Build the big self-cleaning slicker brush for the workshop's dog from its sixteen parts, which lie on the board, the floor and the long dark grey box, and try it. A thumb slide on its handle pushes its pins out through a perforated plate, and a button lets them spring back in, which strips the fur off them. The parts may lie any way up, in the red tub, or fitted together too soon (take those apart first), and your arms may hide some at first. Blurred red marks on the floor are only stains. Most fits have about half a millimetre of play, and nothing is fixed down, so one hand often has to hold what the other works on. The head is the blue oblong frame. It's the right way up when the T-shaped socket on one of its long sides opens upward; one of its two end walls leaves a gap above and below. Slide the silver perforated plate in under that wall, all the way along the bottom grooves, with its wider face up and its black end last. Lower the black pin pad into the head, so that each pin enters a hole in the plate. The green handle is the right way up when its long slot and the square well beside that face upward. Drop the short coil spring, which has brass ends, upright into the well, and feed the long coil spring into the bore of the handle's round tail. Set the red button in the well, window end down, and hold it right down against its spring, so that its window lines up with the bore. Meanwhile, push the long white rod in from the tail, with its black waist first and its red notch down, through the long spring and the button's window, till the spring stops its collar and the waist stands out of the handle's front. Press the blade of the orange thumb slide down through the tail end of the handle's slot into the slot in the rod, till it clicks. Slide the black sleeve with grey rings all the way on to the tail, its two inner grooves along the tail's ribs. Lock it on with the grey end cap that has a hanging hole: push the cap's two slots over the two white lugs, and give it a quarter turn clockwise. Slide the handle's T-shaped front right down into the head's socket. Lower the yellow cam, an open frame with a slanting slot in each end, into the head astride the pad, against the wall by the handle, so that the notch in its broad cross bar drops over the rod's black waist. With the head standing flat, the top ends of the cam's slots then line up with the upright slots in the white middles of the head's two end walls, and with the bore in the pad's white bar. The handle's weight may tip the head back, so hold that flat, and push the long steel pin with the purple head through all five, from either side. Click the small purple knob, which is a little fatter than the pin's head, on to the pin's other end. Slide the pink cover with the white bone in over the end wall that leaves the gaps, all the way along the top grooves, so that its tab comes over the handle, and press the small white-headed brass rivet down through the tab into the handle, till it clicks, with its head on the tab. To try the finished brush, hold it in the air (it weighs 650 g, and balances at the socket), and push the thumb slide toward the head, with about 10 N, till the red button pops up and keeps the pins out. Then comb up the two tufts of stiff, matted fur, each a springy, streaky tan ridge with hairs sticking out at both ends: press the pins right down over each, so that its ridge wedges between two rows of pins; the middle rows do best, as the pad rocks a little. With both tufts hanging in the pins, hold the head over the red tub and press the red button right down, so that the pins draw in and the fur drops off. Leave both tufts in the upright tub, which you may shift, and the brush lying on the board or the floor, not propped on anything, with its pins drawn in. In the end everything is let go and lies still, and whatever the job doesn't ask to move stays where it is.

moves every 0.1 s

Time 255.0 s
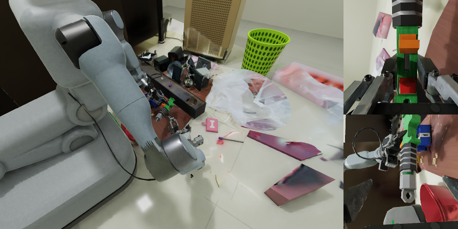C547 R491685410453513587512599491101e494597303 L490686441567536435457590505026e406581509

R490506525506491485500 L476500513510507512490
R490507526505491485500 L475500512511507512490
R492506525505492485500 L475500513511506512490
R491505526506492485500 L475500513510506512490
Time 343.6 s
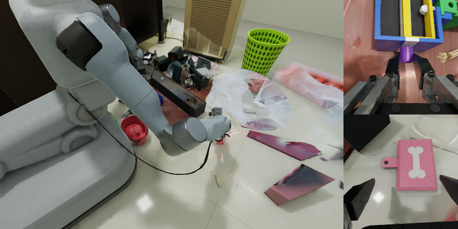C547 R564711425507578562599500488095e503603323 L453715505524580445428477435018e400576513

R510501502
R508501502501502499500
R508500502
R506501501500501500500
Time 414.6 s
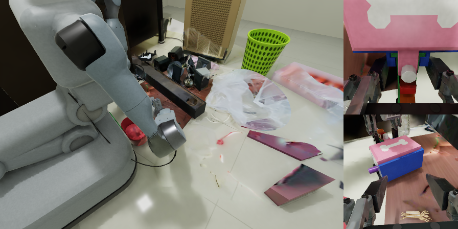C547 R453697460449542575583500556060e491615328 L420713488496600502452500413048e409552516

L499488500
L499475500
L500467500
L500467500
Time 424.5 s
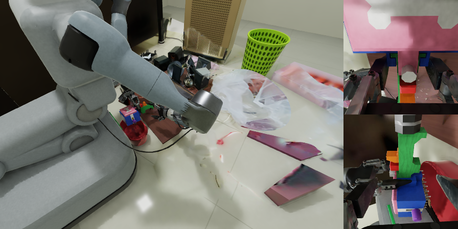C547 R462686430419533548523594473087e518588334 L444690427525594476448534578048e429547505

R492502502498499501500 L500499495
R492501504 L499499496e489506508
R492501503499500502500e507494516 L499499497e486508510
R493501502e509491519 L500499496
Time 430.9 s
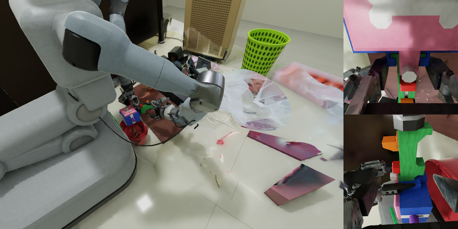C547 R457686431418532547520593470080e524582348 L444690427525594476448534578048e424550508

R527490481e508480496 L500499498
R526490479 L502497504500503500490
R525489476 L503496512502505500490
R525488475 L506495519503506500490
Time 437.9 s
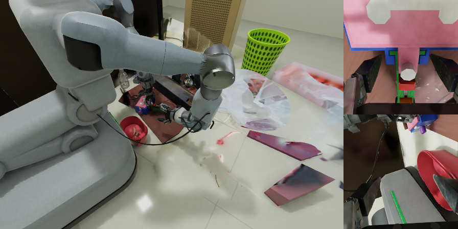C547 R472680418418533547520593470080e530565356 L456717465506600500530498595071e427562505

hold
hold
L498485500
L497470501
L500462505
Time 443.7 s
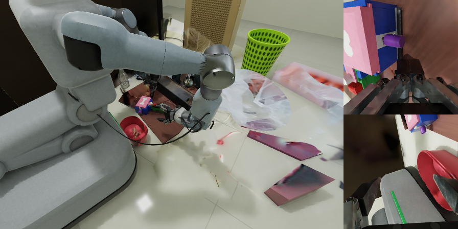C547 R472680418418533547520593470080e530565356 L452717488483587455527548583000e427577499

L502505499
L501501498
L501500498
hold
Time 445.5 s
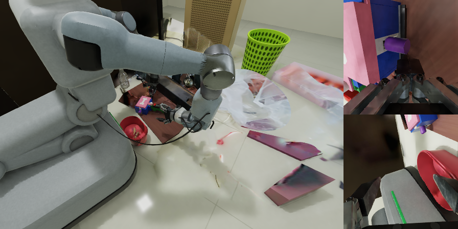C547 R472680418418533547520593470080e530565356 L451721485483587454527549583000e426580498

L500500496e495502503
L500500495
L498500495
L499499498
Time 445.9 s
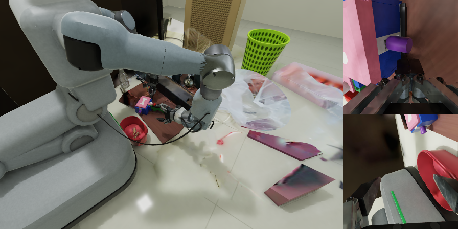C547 R472680418418533547520593470080e530565356 L450721484483588455527548583000e424580500

L500499498
hold
hold
L503492508
L505484518499499501500
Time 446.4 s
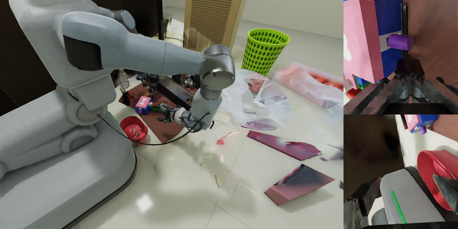C547 R472680418418533547520593470080e530565356 L450720483483587454526549583000e424579500

L507473525
L506466527
L505458520501499499540
L504456515501500500540
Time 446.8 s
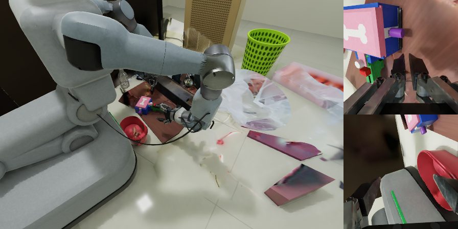C547 R472680418418533547520593470080e530565356 L453705493484587454525549584017e423567505

L502454510500500500540
L503453507500501500540
L500472505500500500530
L500491501500500500517
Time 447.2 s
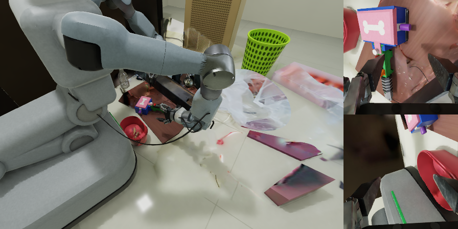C547 R472680418418533547520593470080e530565356 L455690496484587454525549584066e421554509

L496501499500500500505
L498501500
Le504499498
Le504499498
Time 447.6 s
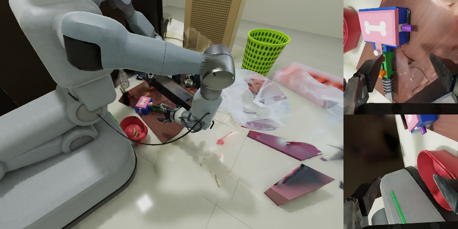C547 R472680418418533547520593470080e530565356 L454691495484587454525549584068e421554509

L499500502
L499500502
L499500502
hold
hold
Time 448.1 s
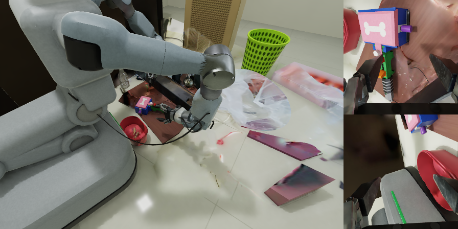C547 R472680418418533547520593470080e530565356 L454691496484587454525549584068e422553509

hold
hold
hold
hold
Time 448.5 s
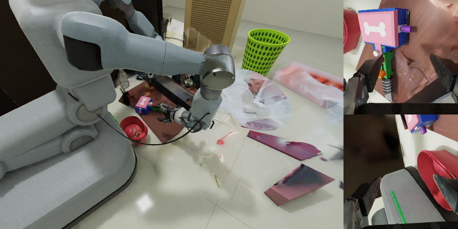C547 R472680418418533547520593470080e530565356 L454691496484587454525549584068e422553509

hold
hold
hold
hold
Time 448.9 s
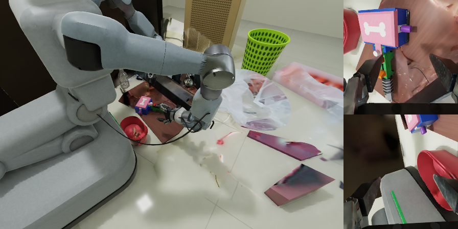C547 R472680418418533547520593470080e530565356 L454691496484587454525549584068e422553509

hold
hold
hold
hold
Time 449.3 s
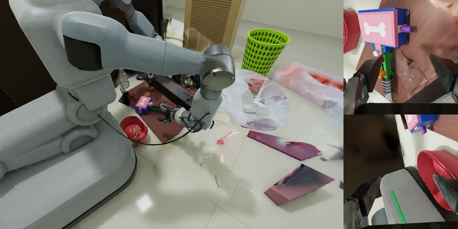C547 R472680418418533547520593470080e530565356 L454691496484587454525549584068e422553509

done
